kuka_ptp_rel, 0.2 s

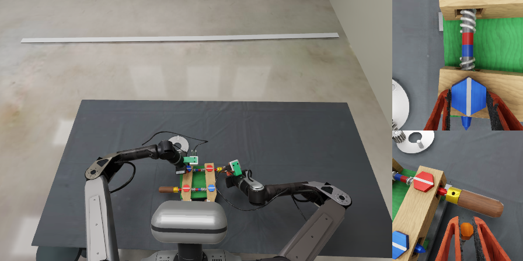R joints 27 127 -31 -58 -78 81, 393 -170 198, 63 29 -72, 35 -93 -8, 12. L joints -32 158 -80 6 68 13, 445 36 147, 0 -34 -94, -100 1 -1, 32. Camera 52 -24 1212, 50 1 -87, -1 -100 -2

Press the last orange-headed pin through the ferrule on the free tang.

R: PTP_REL {A1 -2.97, A2 -0.06, A3 -0.56, A4 -7.43, A5 2.31, A6 -1.22}
R: GRIP(0.0)
L: GRIP(0.0)
